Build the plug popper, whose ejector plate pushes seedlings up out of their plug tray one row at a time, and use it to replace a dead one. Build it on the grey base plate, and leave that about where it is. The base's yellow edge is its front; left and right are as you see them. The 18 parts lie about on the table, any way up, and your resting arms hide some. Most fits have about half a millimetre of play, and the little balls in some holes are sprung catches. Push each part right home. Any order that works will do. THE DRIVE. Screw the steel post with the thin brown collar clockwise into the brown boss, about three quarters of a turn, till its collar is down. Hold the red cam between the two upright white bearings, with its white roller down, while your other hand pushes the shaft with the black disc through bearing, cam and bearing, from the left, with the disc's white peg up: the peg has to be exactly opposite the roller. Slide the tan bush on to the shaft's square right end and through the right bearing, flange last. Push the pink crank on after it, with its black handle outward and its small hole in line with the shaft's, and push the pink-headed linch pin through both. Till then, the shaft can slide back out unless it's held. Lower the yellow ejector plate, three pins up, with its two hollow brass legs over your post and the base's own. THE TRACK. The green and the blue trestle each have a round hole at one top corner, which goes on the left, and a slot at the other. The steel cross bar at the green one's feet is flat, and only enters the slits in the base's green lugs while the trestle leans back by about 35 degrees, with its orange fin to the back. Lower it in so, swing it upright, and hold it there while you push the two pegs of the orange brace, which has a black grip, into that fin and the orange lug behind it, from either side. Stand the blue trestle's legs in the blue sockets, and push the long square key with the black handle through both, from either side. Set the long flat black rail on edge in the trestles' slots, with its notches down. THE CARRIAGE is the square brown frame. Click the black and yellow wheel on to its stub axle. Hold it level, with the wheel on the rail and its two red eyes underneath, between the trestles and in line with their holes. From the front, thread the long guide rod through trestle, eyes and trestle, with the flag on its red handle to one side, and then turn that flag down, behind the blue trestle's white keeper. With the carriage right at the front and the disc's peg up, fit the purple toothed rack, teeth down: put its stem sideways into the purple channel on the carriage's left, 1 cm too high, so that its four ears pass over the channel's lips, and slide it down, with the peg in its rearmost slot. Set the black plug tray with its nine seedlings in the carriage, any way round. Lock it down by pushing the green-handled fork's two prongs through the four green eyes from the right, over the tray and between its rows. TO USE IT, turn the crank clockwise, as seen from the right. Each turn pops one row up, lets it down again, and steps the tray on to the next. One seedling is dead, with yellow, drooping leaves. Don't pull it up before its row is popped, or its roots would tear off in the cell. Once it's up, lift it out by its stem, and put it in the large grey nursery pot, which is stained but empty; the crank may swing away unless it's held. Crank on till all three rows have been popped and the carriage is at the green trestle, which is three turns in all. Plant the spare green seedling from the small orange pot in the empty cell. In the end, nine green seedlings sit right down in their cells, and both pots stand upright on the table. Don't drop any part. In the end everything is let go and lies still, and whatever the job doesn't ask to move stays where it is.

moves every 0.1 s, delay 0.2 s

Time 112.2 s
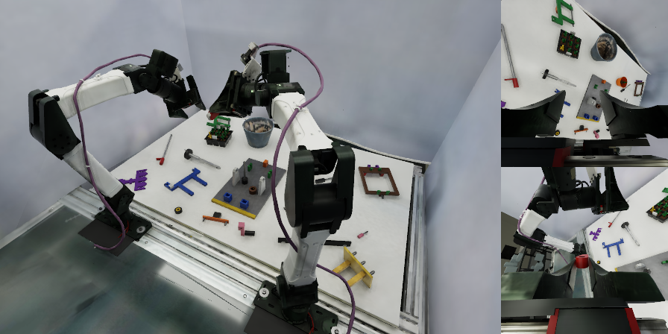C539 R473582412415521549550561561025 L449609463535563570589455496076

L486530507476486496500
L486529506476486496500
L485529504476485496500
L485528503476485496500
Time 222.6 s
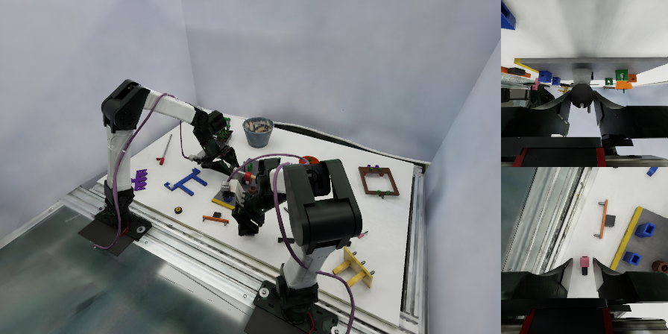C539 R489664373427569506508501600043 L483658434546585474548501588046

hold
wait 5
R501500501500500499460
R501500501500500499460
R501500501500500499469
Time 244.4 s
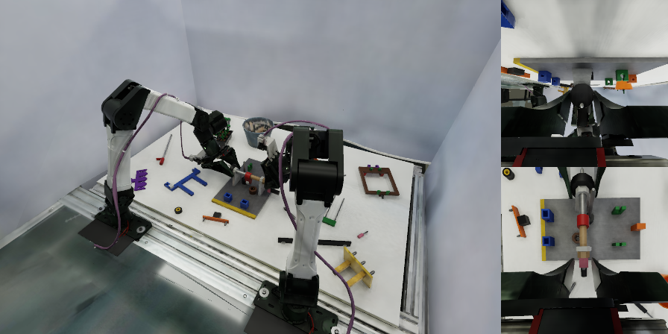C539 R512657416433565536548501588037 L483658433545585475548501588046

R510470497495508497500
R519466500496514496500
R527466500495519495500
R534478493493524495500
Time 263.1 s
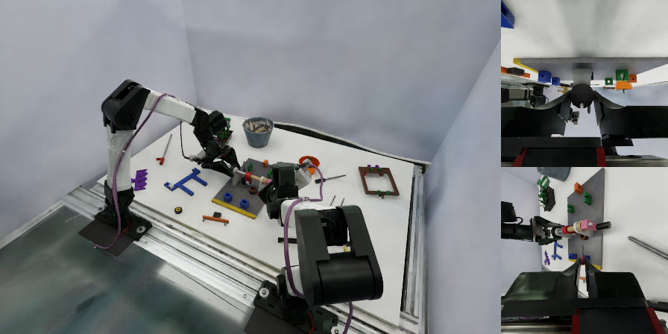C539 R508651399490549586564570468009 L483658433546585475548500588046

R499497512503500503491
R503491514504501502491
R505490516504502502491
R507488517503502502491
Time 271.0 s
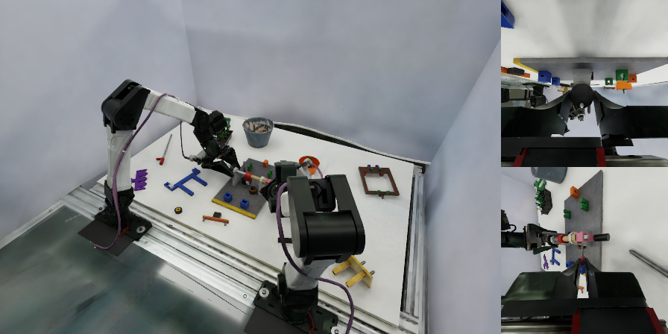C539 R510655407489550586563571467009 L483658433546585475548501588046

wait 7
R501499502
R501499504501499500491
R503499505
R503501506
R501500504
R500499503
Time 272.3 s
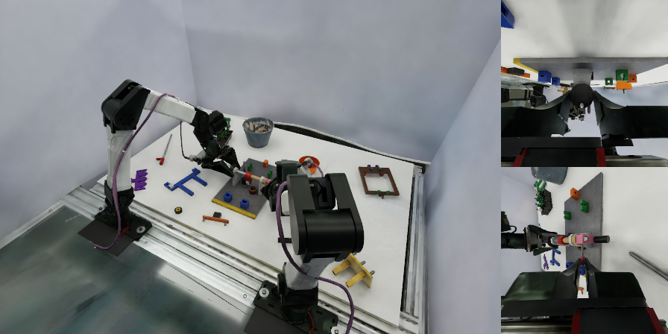C539 R511655408489550586563571467009 L483658433546585475548501588046

R499497502
R500497502
R500497502
R500497502
R500498502
R500497502
R500498502
R500498502
R500498502
R500498502
R500498502
R500498502
R500498502
hold
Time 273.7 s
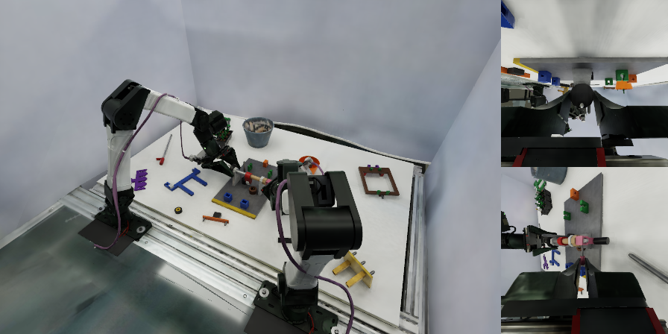C539 R511655408488549586563571468009 L483658433546585475548501588046

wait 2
R500500502
R501499503
R502499504
R502499505
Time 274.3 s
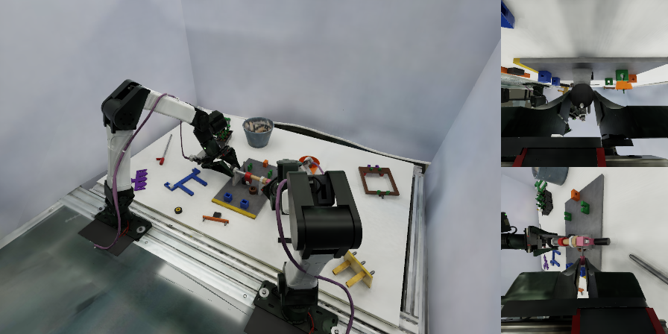C539 R511655409488549586563571468009 L483658433546585475548501588046

R502499505
R502499506
R502499505
R501499503
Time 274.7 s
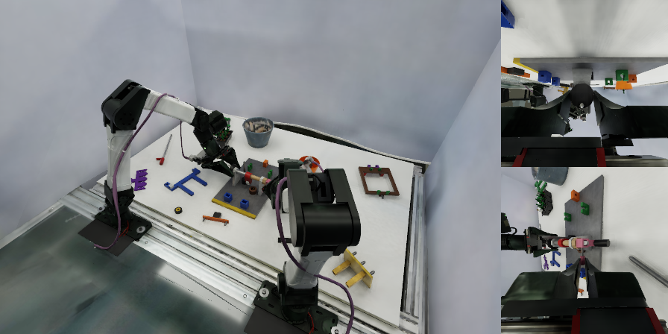C539 R512655410488549586563571468009 L483658433546585475548501588046

R500499503
hold
hold
R501499503
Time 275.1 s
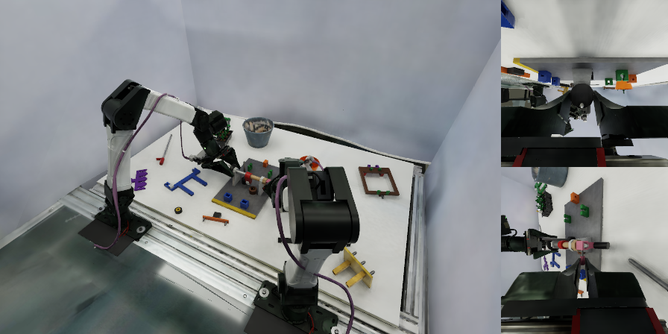C539 R512655410488549586563571468009 L483658433546585475548501588046

R502499505
R503499507
R503499507
R504499507
R504500507
R503500506
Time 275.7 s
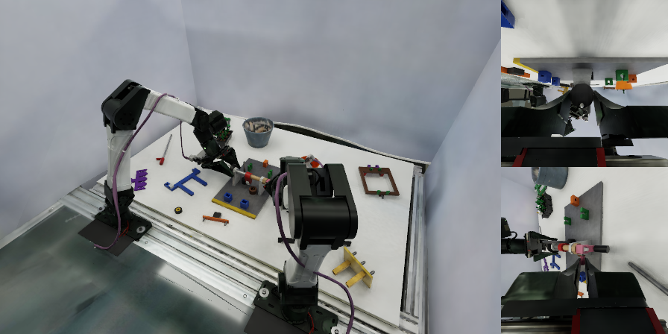C539 R513655412488549586563571468009 L483658433546585475548501588046

R502499504
hold
hold
hold
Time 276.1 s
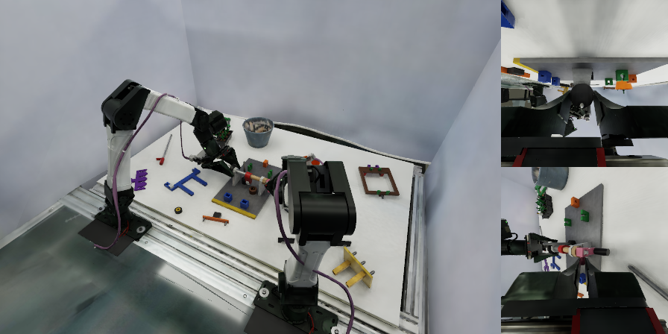C539 R514656413487549586562572469009 L483658433546585475548501588046

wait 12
R500499499
R499500497
R499500497500500500520
R499500497500500500520
R499500497500500500518
R499501497
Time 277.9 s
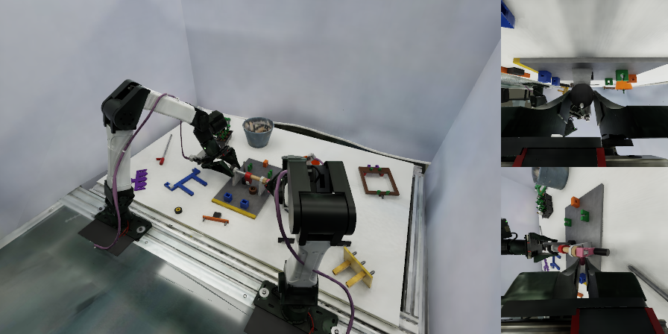C539 R514655414487549586563572469018 L483658433546585475548501588046

R499502496
R499502496
R499502496
R499502496
R499502496
R499502496
R499502496
R499502496
R499502496
R500502496
R500503496
R501504496
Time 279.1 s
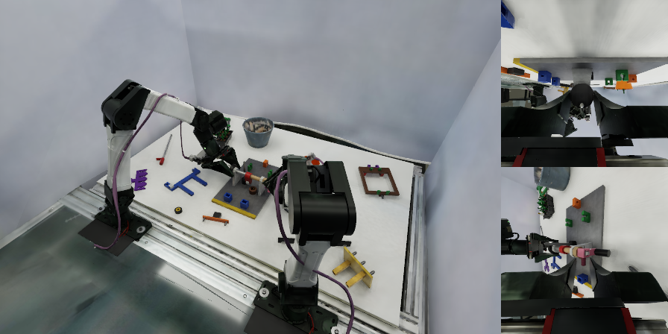C539 R514655414487548587563572470028 L483658433546585475548500588046

R500506496
R500506496
R500506496
R500505496
R501506496
R500506496
R500506496
R500506496
R500506496
R501506496
R500506496
R500506496
R500506496
R500505496
R501506496
R500506496
R501506496
R500506496
R501506496
R500506496
R500506496
R500506496
R500506496
R500506496
R500506496
R500506496
R501506496
R500506496
R500506496
R500506496
R500506496
R501506496
R500506496
R500506496
R500506496
R500506496
R501506496
R500506496
R500506496
R500506496
R500506496
R501506496
R500505496
R500505496
R500506496
R501506496
R501505496
R500506496
R500506496
R500505496
R500506496
R500506496
R500506496
R501506496
R500506496
R500504497
R500501499499500500500
R500500500500500500500
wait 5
L499500500
L499499500
L499499500500500500520
L499499500500500500520
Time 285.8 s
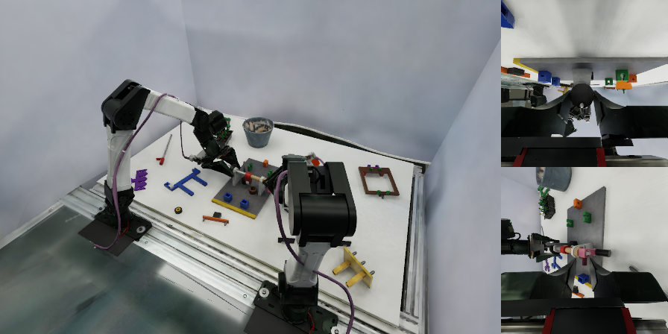C539 R514654414487547587563572470028 L483658433546585475548500588046

L499499500500500500519
L494503502501499503500
L491505505501498505500
L491506505501498505500
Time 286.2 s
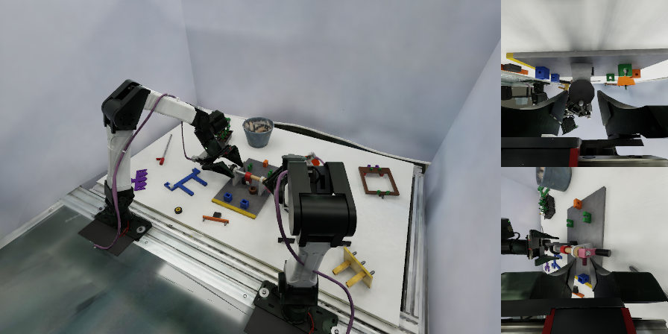C539 R514654414487547587563572470028 L486657432549583473549499587065

L491506505501498505500
L491506504501498505500
L491506504501498505500
L491506504501498505500
L491506504501498505500
L491506504501498505500
L491506503501499505500
L492506503501499505500
L493505503501499504500
L494504503501499504500
L495503503501499503500
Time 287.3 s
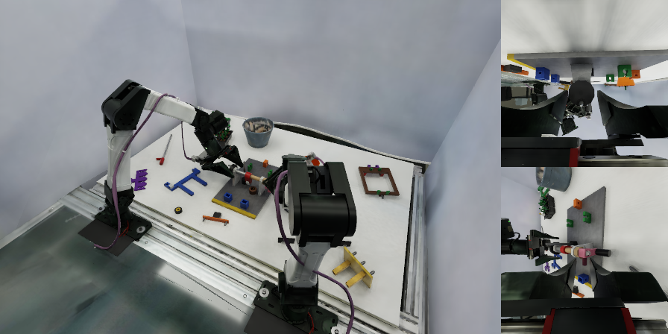C539 R514654414487547587563572470028 L485657432548583473549499587065

L495503503501499503500
L495503503
L495503503
L495502503
L495502503
L496502503
L496502503
L496502503
L496502503
L496502503
L496502503
L497501503
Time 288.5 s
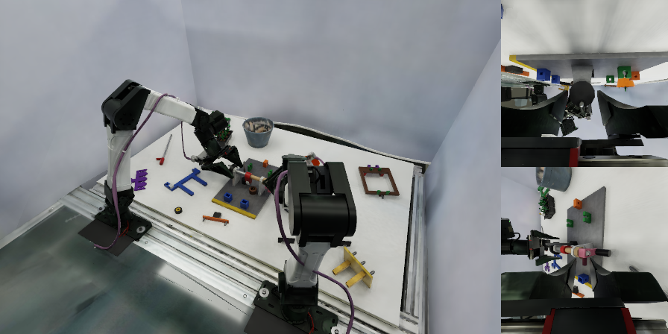C539 R514654414487547587563572470028 L485657432547584474549500587065

L498500502
hold
hold
hold
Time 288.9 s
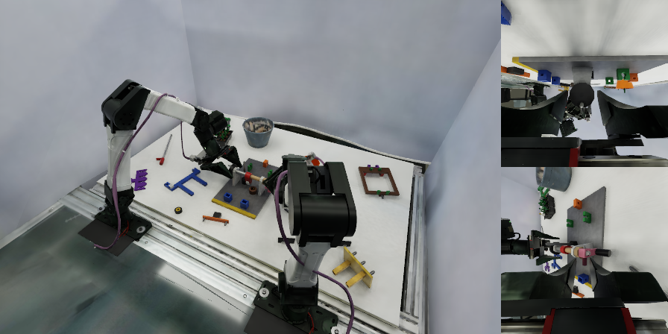C539 R514654414487547587563572470028 L484658433546585474548500588065

R503499494497498500500 L499490499499501501500
R506497488494497499500 L497481497
R511493484493495496500 L498473499502504499500
R516490484494495493500 L498470500506506497500
R516490486493491489510 L494472500511510495500
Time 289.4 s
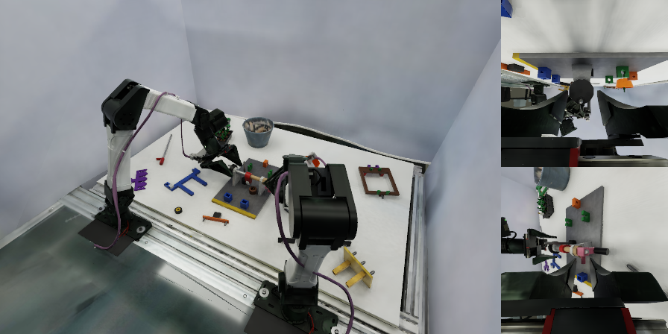C539 R515654412487549586564571469028 L484655433545585474549501587065

R513495486492488486510 L491476501515513494500
R510500486490485483507 L488483501518516494500
R508504484489483481500 L486487501519517493500
R507510482487481481500 L486490500520518494500
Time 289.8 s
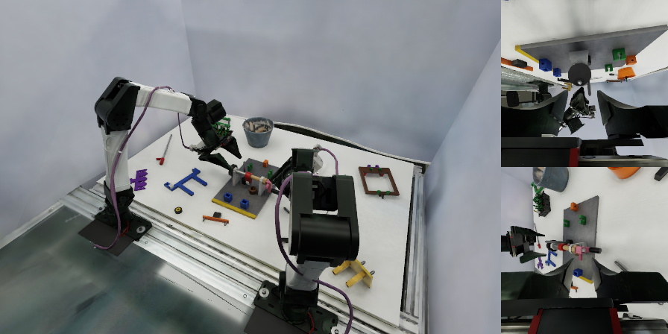C539 R521649410489553584572562470038 L483647434548585479555490583065

R508513481486481481500 L485491499520519493500
R509514480486480481500 L486491500521520493500
R509516479486479482500 L487491501522520493500
R509518478486478483500 L487491502523519493500
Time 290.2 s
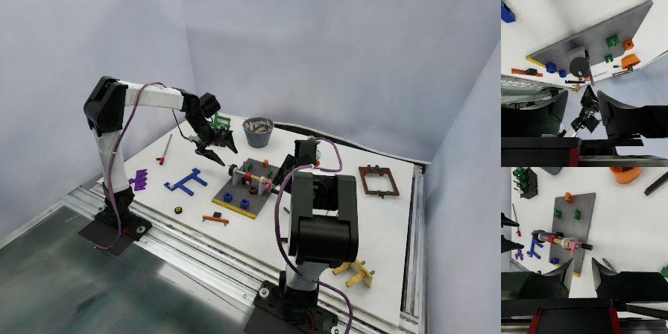C539 R524649407488562577587545478038 L479642434550585486566473570065

R509518478486478484500 L488491502523519493500
R508517477486477485500 L488492503524519494500
R508516478486476486500 L488492504524519494500
R508515478486476487500 L488493505525519495500
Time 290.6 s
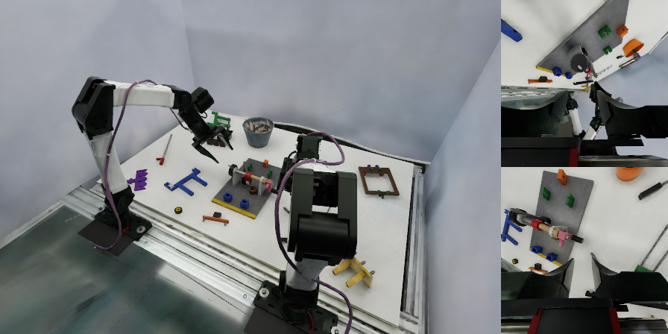C539 R527652402487572569596526491038 L475637434554584493574457552065

R508515477486475487500 L488493505525519495500
R506513476486475489500 L488493506525519496500
R506512475486474490500 L489493506525518496500
R506510475486474491500 L488494507526518496500
